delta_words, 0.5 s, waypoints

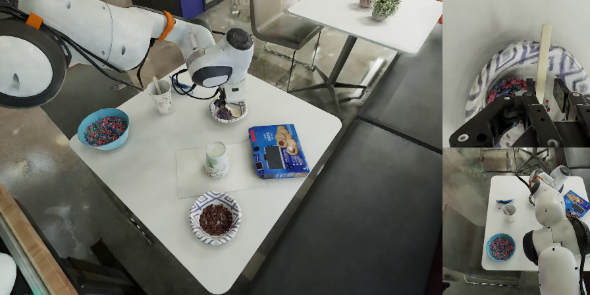R 8 608 636, -10 94 33, 59 -21 78, 28. Camera 650, -1 82 57, 100 1 0

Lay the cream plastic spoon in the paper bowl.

R right 1 up 66 near 24 tipaway 0 open 44
